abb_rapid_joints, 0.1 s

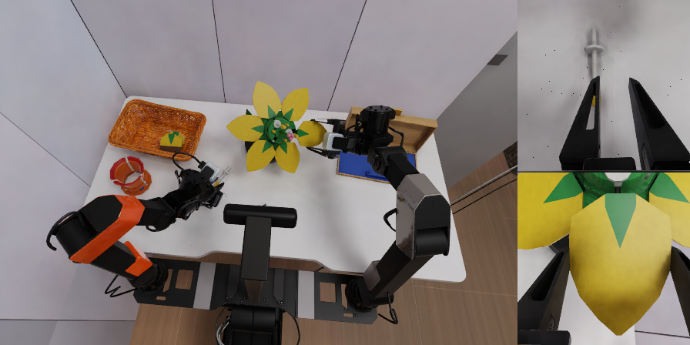R joints 11 100 -76 7 48 -73, 384 -127 209, 39 84 -38, 75 -5 66, 73. L joints -40 87 -23 -30 10 0, 281 142 56, 70 -37 -61, -51 -86 -7, 22. Camera -106 -4 889, 46 2 -89, 8 -100 1
T_ROB_R: MoveAbsJ [10.8,99.9,-75.9,7.3,48.2,-72.9], vmax, fine, tool0;
T_ROB_R: g_MoveTo 73.5;
T_ROB_L: MoveAbsJ [-39.8,87.2,-23.4,-29.7,9.9,0.1], vmax, fine, tool0;
T_ROB_L: g_MoveTo 22.5;

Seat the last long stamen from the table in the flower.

T_ROB_R: MoveAbsJ [10.9,100.3,-76.1,7.3,48.4,-73.3], vmax, fine, tool0;
T_ROB_R: g_MoveTo 59.9;
T_ROB_L: MoveAbsJ [-31.9,88.2,-20.7,-32.0,1.2,1.2], vmax, fine, tool0;
T_ROB_L: g_MoveTo 21.3;
